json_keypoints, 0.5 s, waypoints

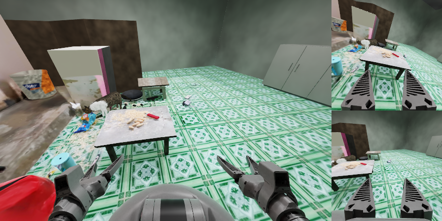R 343 -271 239, 93 0 -37, 0 -100 0, 119. L 339 279 222, 92 2 -39, 14 -95 28, 119. Base. Camera 37 26 689, 84 0 -54, 0 -100 0
{"right": {"points": [231.5, -270.7, 283.0, 343.1, -201.5, 238.8, 343.1, -340.2, 239.1]}, "left": {"points": [228.6, 276.6, 268.4, 348.9, 213.2, 241.5, 329.4, 345.0, 202.2]}, "base": [0.0, 0.0, 0.000]}

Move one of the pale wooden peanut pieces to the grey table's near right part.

{"right": {"points": [231.5, -270.8, 282.9, 343.2, -201.5, 238.6, 343.1, -340.3, 239.0]}, "left": {"points": [228.7, 276.6, 268.3, 349.0, 213.1, 241.5, 329.5, 345.0, 202.1]}, "base": [24.5, 5.0, -0.022]}
